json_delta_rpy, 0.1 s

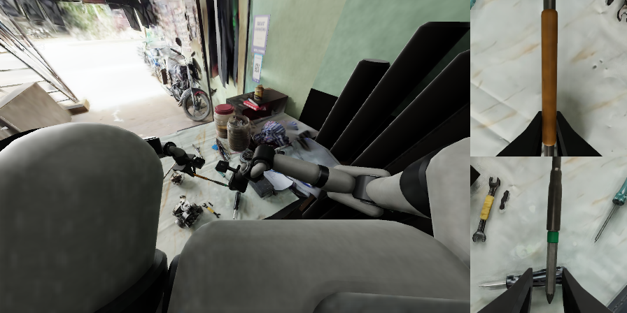R 376 66 107, 13 41 -90, 95 -32 -1, 24. L 455 263 86, -9 -27 -96, -93 36 -1, 11. Base. Camera 63 58 616, 70 -1 -72, 0 -100 1

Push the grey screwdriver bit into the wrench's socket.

{"right": {"position": {"x": -8.5, "y": -2.3, "z": 0.9}, "rotation": {"roll": 1.8, "pitch": -0.5, "yaw": 3.9}, "grip": 0.29}, "left": {"position": {"x": -0.1, "y": 0.5, "z": -0.2}, "grip": 0.00}}
